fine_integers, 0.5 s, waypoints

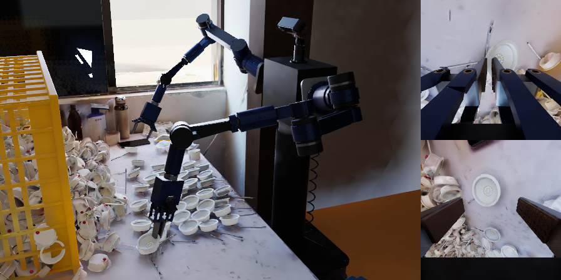R 548 -516 83, 50 21 -84, -86 10 -50, 74. L 685 453 108, 28 6 -96, 91 32 28, 7. Camera 933 1618 845, -32 -88 -34, -94 34 0
54781,-51643,8343,-17931,18642,-2760,7389,68533,45266,10823,17017,23900,3189,657

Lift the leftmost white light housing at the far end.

54762,-51649,8317,-17931,18645,-2759,7535,66848,29120,11975,21793,17860,2210,149
